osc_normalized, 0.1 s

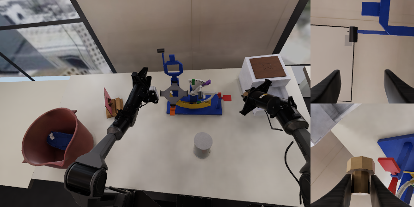R 455 -224 191, 68 21 -70, -67 57 -48, 19. L 478 203 320, 97 -23 -1, -3 -7 -100, 52. Camera -6 1 892, 50 22 -84, 12 -98 -18

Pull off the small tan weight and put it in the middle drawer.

[0.023, -0.066, -0.029, 0.078, 0.048, -0.063, 1.00, 0.002, 0.024, 0.013, 0.024, -0.060, 0.004, -0.04]
